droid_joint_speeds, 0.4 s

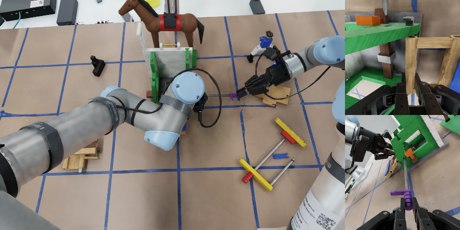R joints 70 -48 87 -73 -44 250, 575 -241 61, -29 88 -39, 76 -3 -64, 15. L joints -119 -119 -104 -36 112 62, 544 37 59, 32 25 -91, -95 3 -32, 16. Camera 175 -20 791, 40 4 -91, -2 -100 -5

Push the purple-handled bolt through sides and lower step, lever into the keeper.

[0.02, 0.01, -0.01, 0.00, 0.01, 0.03, 1.00, 0.02, -0.03, 0.05, -0.02, 0.00, 0.02, 1.00]
